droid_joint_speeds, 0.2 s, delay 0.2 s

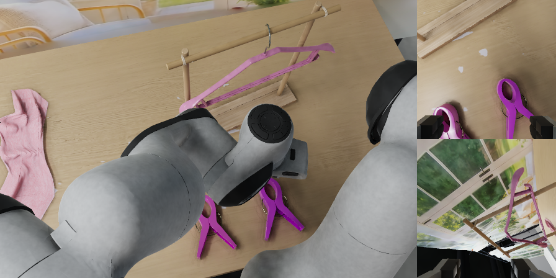R joints -40 32 -30 -120 85 53 13, 373 -552 277, 67 71 23, -19 47 -86, 44. L joints -55 12 -2 -132 7 149 6, 297 -231 169, 9 -4 -99, -41 -91 0, 78. Camera -4 -43 1070, 40 -11 -91, -27 -96 0

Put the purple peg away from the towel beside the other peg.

[0.00, 0.00, 0.00, 0.00, 0.00, 0.00, 0.00, 0.43, 0.01, 0.00, -0.01, 0.01, 0.01, 0.00, 0.00, 0.00]
